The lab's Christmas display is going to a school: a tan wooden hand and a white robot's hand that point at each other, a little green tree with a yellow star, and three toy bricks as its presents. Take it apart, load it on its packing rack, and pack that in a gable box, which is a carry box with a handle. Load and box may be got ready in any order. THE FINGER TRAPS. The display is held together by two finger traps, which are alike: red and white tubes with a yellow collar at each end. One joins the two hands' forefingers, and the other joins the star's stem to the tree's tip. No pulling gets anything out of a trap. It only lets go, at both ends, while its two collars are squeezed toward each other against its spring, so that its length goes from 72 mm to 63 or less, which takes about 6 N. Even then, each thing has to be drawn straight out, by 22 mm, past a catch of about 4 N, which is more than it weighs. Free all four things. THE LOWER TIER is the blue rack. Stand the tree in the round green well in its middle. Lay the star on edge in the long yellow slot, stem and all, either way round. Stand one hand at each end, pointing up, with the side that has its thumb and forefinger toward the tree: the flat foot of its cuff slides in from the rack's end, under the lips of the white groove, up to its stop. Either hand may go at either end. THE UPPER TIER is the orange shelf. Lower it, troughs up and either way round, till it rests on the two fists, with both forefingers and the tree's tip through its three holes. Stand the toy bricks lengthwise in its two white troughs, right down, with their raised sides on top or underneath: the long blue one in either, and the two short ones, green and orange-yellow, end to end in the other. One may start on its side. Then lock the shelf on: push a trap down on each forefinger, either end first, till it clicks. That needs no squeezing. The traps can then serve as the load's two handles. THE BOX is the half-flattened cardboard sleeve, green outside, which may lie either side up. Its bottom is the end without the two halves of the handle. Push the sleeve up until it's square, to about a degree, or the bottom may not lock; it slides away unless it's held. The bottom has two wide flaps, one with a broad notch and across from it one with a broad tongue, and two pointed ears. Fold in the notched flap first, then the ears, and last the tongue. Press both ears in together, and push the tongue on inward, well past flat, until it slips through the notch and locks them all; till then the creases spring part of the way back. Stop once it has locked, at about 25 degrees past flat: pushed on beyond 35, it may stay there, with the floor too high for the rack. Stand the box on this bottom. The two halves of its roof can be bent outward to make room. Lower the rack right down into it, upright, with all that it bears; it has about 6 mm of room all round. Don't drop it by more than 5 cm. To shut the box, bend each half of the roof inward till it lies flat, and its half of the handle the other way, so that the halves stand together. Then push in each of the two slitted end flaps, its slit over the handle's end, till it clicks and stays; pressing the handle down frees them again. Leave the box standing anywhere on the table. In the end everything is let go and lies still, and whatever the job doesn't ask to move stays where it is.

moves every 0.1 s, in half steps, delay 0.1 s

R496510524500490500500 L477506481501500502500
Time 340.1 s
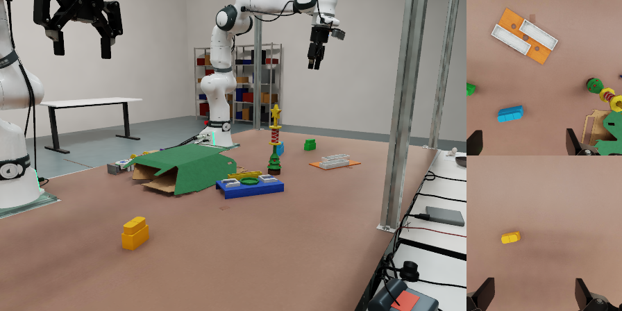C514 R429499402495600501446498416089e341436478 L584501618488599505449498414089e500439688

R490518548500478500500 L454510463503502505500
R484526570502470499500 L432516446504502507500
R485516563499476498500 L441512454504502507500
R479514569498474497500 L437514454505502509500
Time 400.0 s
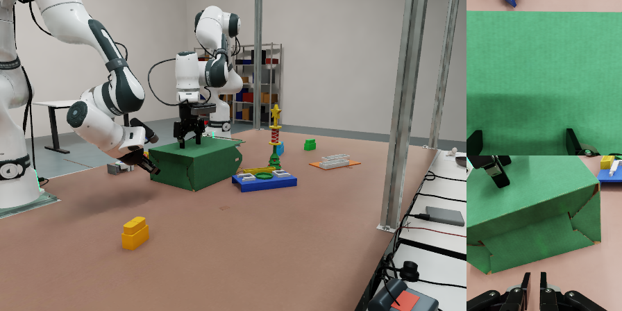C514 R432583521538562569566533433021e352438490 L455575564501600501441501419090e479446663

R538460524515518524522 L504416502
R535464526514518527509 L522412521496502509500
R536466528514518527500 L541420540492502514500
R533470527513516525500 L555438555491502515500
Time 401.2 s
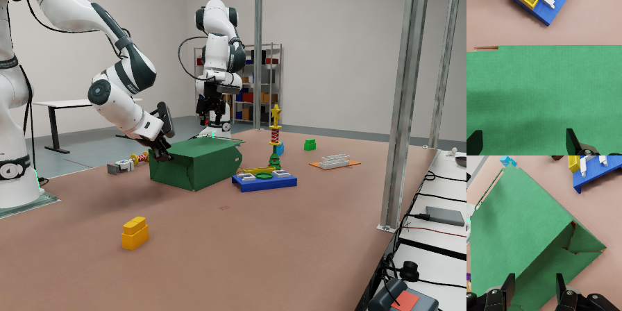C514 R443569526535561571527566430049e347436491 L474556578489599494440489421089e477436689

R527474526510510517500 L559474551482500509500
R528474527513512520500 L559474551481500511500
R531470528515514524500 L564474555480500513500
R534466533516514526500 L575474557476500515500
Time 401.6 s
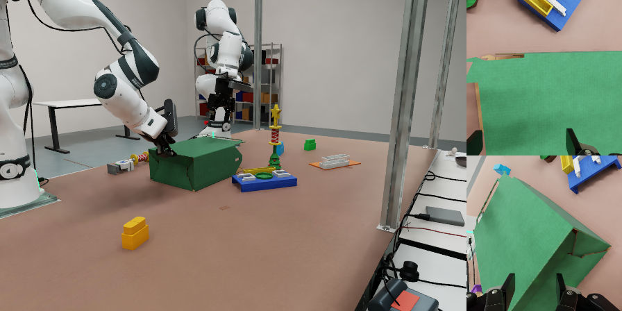C514 R446565527534562571514572432049e346436491 L483553585483598489440481422089e476435698

R535462535517516527500 L580474559474500516500
R533466534516514526500 L569476552476500515500
R534464533517514527500 L571480548474500516500
R535462535518516529500 L572482545472500519500
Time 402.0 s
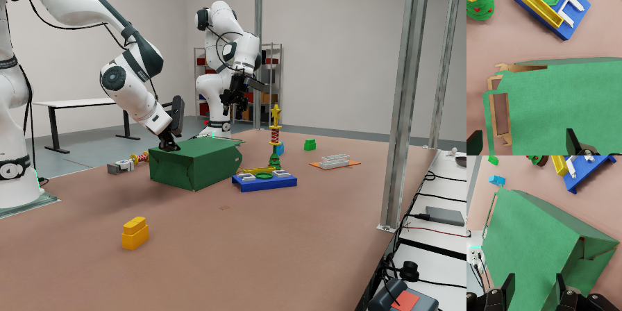C514 R450560529532561572497577436049e345436491 L495550592476595481442470425089e476434706

R531468532516514526500 L558486537475500517500
R534466533517516527500 L564490536473500521500
R535464535519516531500 L565492530470502523500
R529470532516512526500 L551492523475502520500
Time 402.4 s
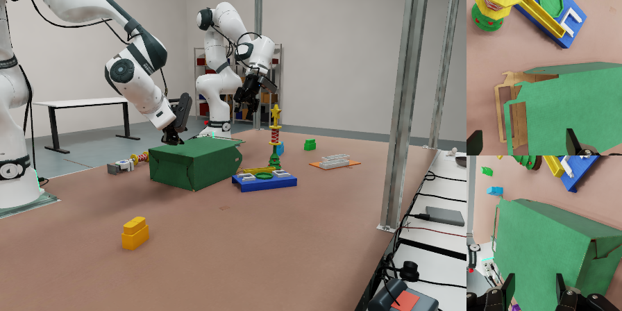C514 R454555531531561573479579443049e345436492 L506549597467590471445456429089e478435710

R535466535515514528500 L560498517471500522500
R542464538517516532500 L566506509468500524500
R552456543518520538500 L580518500464500529500
R561452547521522541500 L595528494460500531500
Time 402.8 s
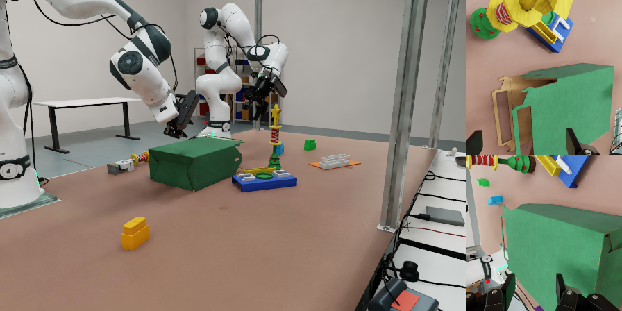C514 R458549533530560574461578452049e345436492 L514548601456580459450440437089e482435709

R572452550521522541500 L603532484459500532500
R581456552521520541500 L608538477459500532500
R567478544516512530500 L583532475473500521500
R572486545514512531500 L580534474474500518500
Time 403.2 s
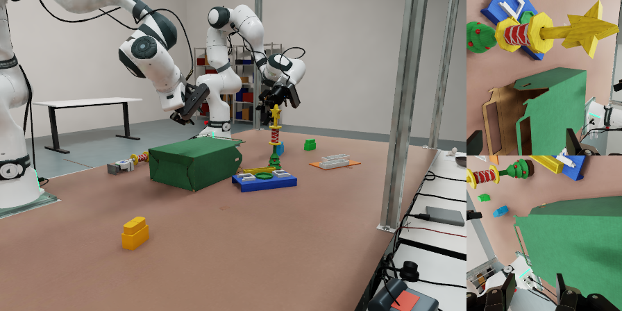C514 R466539538528559575440572465049e347436492 L526551602443561446462421452089e491436698

R578488546515512533500 L578530471470500520500
R571490543513510529500 L570522476471500518500
R579482548513510529500 L581528483470498520500
R584478549514512534500 L586530483469498522500
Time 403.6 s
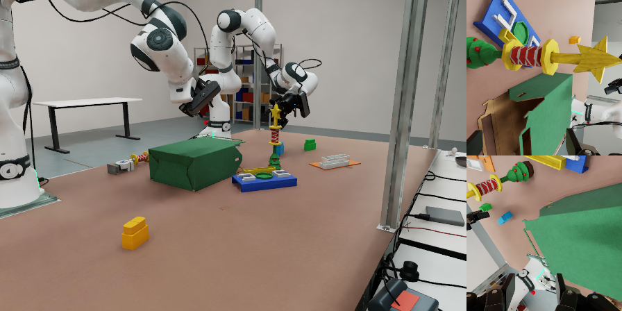C514 R474534541527559576427564475049e351438492 L535555600435547440470412463089e502441683

R579482548513510529500 L577528484472496519500
R582480550514510531500 L583532482470496520500
R586480553515512533500 L585534481469498522500
R579486548513510529500 L576530482471498518500
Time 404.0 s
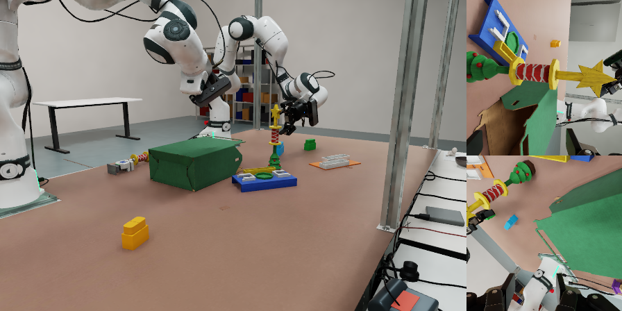C514 R483528545525559577417553486049e357440493 L544557599430531436482405475089e515450672

R584484549513510529500 L577532481469498519500e605598469
R588482552515512533500 L578532478468496520500
R579486548513510529500 L568524477469496519500
R582484550514510531500 L547522466473496514500
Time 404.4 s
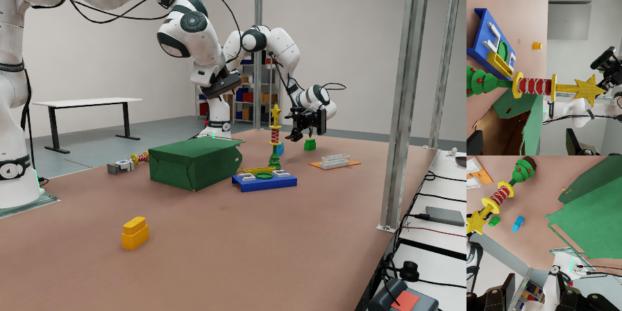C514 R493521550523558578409541497049e364443494 L553561598427514434493401487089e527463666

R585482551514512534500 L523520453477496512500
R579488548513510529500 L508514451481496507500
R579490548512508528500 L482508440486494504500
R575494546511508526500 L469502437489494502500
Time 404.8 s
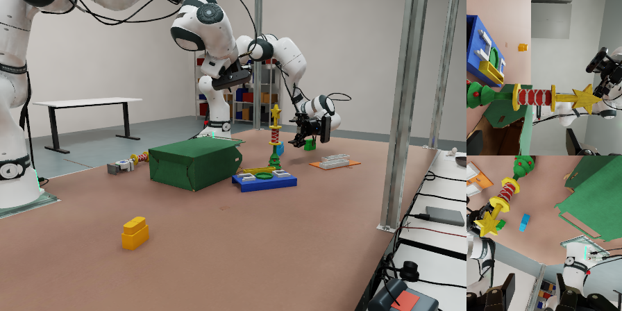C514 R502515554522557579404526508049e371448494 L555563593425503434500400496089e534472664

R571496543511508526500 L461500437493492500500
R563500541509506523500 L464504445496492498500
R558502537510504520500 L479508461498490497500
R552506536509502518500 L492506479498488497500
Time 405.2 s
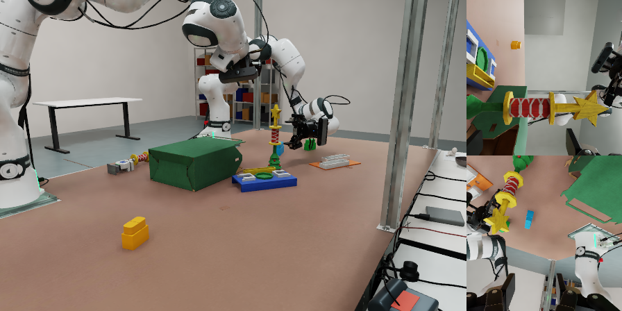C514 R510510557521556580402514516049e377452495 L548563585424499435502400499089e533473661

R549508534508500516500 L505504490498486497500
R542512531507500515500 L510504494498486497500
R537516529505498511500 L510504494498486497500
R534518529505498511500 L510504494497486495500
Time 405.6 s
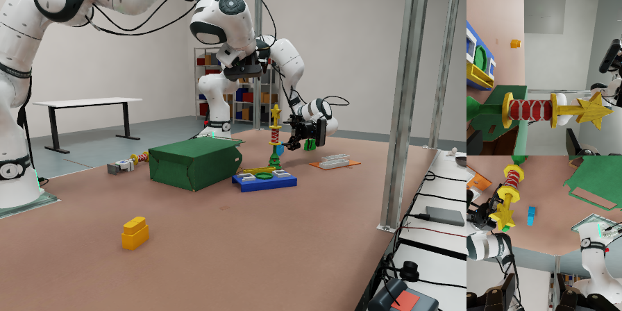C514 R515507559520555581402507520049e381456496 L547563584423499436502400499089e532473660

R529520529504498510500 L512502493497486495500
R528520527504498510500 L512502493497486495500
R528520527504498510500 L512502493498486497500
R522524524502496508500 L510502494498486497500
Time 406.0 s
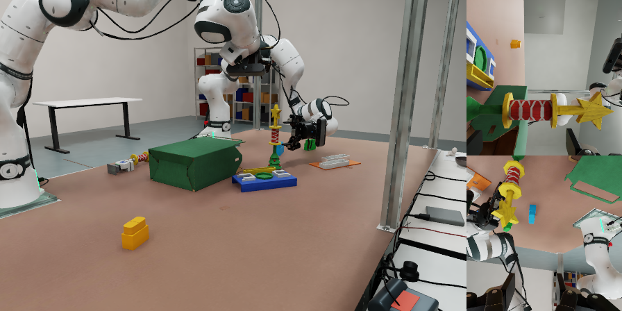C514 R517505561520554581403502523049e384459496 L547563584423499436502400499089e532473660

R518526522503494505500 L510502494500486496500
R514530519502494503500 L510502494500486496500
R511530519501494502500 L510502494498486497500
R509530518501494502500 L510502494498486497500
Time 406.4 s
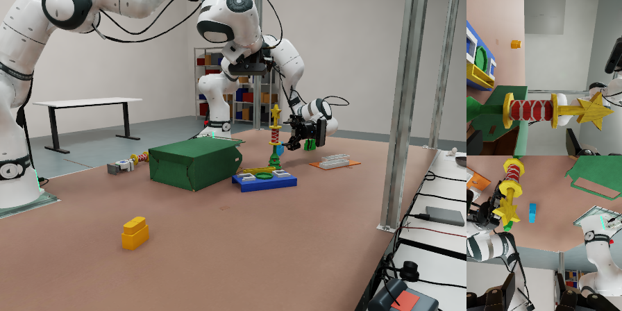C514 R519505561520554582403501523049e385461496 L547564584424499436502400499089e532473660

R509528518501494502500 L510502494498488497500
R509528518501494502500 L510500494498488497500
R509528518501494502500 L510500494498488497500
R509528518501494502500 L510500494498488497500
R509530518501494502500 L510500494498488497500
R510526517 L510500494498488497500
R510520513 L509500495498488497500
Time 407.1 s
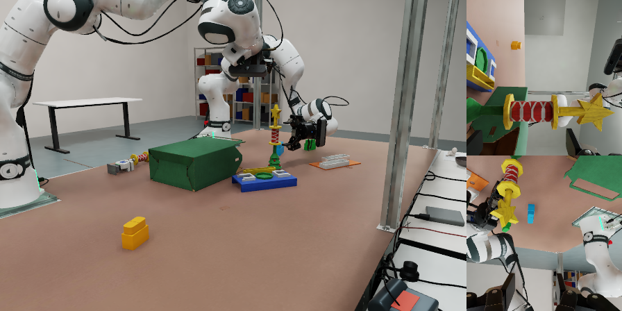C514 R519506562519554582402500522049e386462497 L547564584424499435502400499089e532473660

R508510509 L504498500498492497500
R506506506 L503496501499494498500
R505504504
R503506505
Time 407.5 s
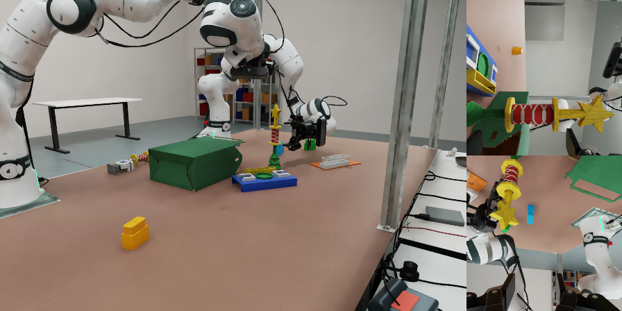C514 R519508563518554582402500522049e387463497 L548564584427500432501400499089e532472661

R503506505
R503508505
R503508505
R503508505
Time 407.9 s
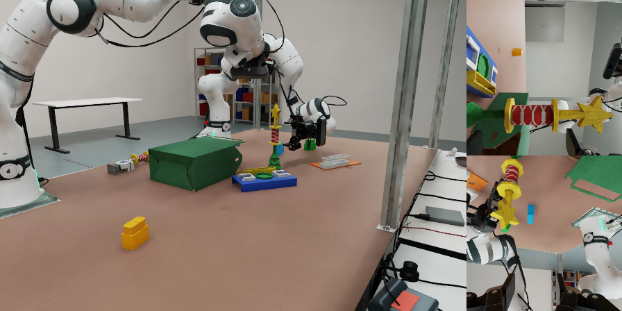C514 R520507563518554582402500522049e388463497 L548564583427500431500400499089e532471661

R503508505
R503506505
R503504505
R502502503
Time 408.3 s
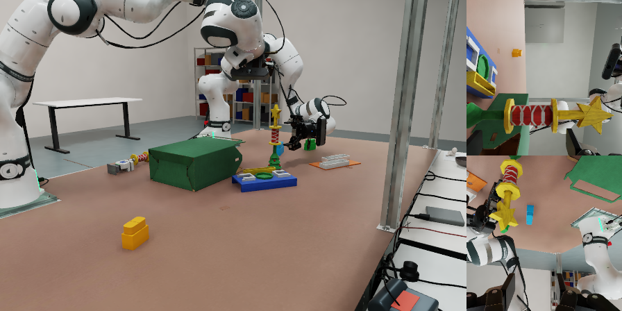C514 R520508563517554582402499521049e388464497 L548564583428500431500400500089e532471661

hold
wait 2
L485502488
L475500478
L468500470
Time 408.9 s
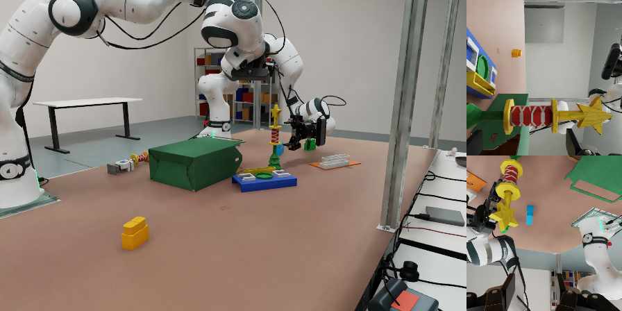C514 R520509563517554582402500521049e388464497 L548564583428500431500400500089e532471661

L472500477
L474500481
L478502483
L481502484
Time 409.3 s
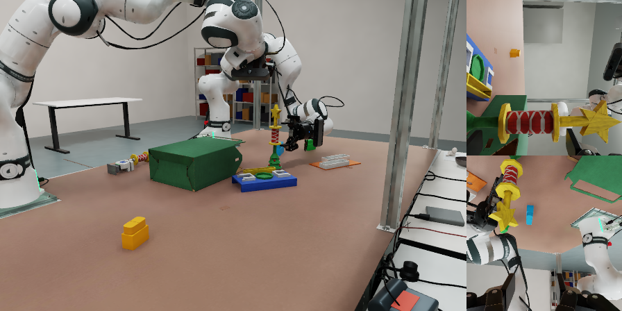C514 R520509563517554582402500521049e388464497 L544563579428499431501400500089e530470660

L481502484
L481502484
L479502485
L479502485
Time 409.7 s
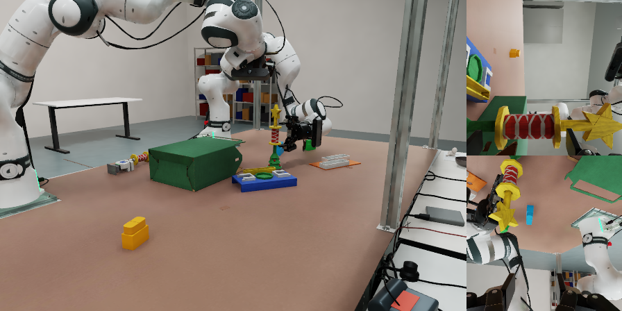C514 R520509563517554582402500521049e388464497 L542563577428499431501400500089e529470660

L484502489
L489502493
L495502496
L496502498
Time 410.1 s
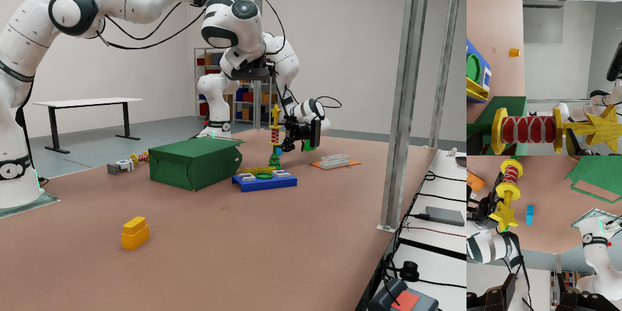C514 R520509563517554582402500521049e388464497 L540563576428499431501400500089e529469659

hold
hold
hold
hold
hold
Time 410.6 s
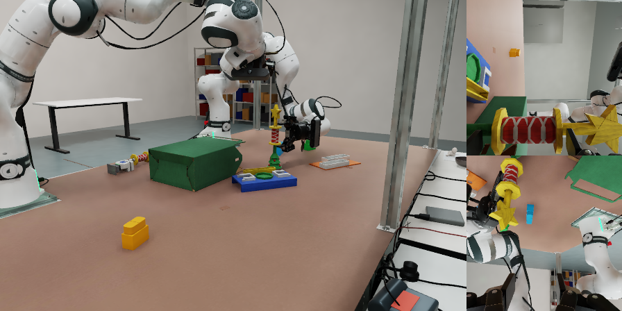C514 R520508564517554582402500521049e388464497 L540563575428499431501400500089e528469659

hold
hold
hold
hold
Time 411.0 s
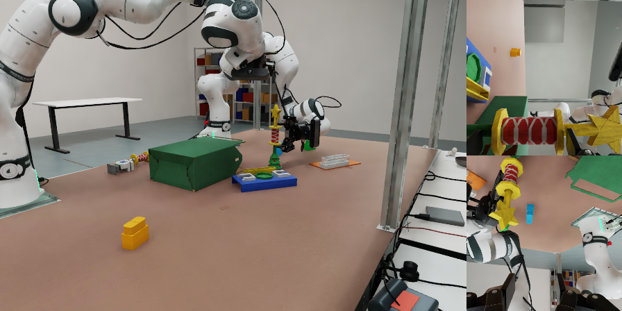C514 R520508564517554582402500521049e388464497 L539564575427500431500400500089e528469659

hold
hold
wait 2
L500498500500502500460
L500498500500502500460
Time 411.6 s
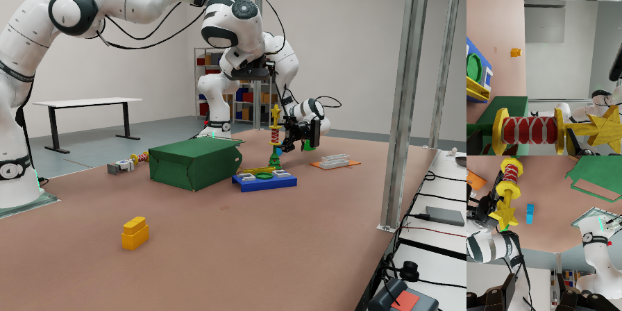C514 R520508564517554582402500521049e388464497 L540564575428500431500400500089e528469659

L500498500500502500460
L500500500500502500460
L498504501500502500460
L498502501500502500460
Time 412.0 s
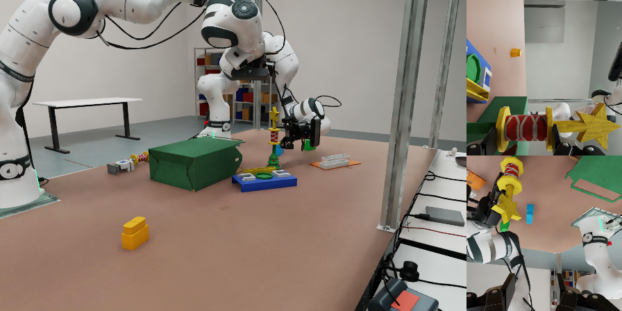C514 R520508564517554582402500521049e388464497 L540563575428500431500400500060e528469659

L498502501500502500460
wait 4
L498490504500508500490
L494476506500514500490
L487468510500530500490
L482462513500544500490
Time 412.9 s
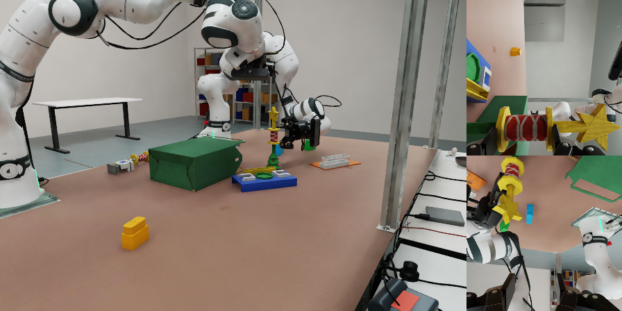C514 R520509564517554582402500521049e388464497 L539563575426500433499400500060e527469658

L483462515501552502490
L487470513504554502490
L487480513504556502490
L485486514504558502490
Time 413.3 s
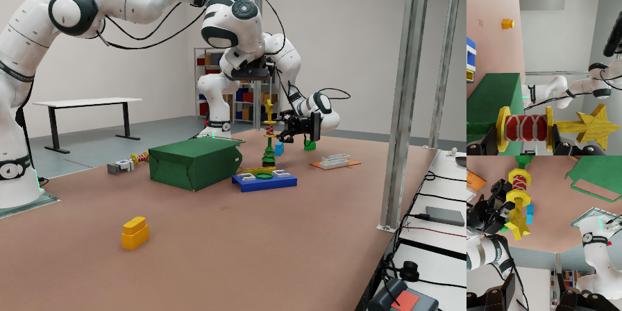C514 R520509564517554582402500521049e388464497 L535556577413501450498400501060e528471657

L485486514505558504490
L488486515505558504490
R504510514500508500500 L489486516504558502490
R508522528500516500500 L491484520504558502490
